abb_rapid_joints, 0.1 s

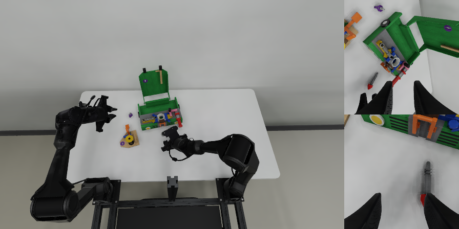R joints 59 103 -43 92 -13 -69, 239 -4 79, 47 36 -81, 54 -84 -6, 44. L joints 2 62 -62 -24 61 -61, 278 239 317, 54 -34 -77, 74 -25 63, 19. Camera -126 -9 991, 50 -1 -87, -2 -100 1
T_ROB_R: MoveAbsJ [59.1,102.6,-42.6,92.3,-13.2,-69.4], vmax, fine, tool0;
T_ROB_R: g_MoveTo 44.0;
T_ROB_L: MoveAbsJ [1.6,62.3,-61.8,-24.1,60.6,-60.6], vmax, fine, tool0;
T_ROB_L: g_MoveTo 19.4;

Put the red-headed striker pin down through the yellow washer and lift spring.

T_ROB_R: MoveAbsJ [58.3,103.1,-38.1,89.3,-16.9,-62.4], vmax, fine, tool0;
T_ROB_R: g_MoveTo 42.8;
T_ROB_L: g_MoveTo 19.2;
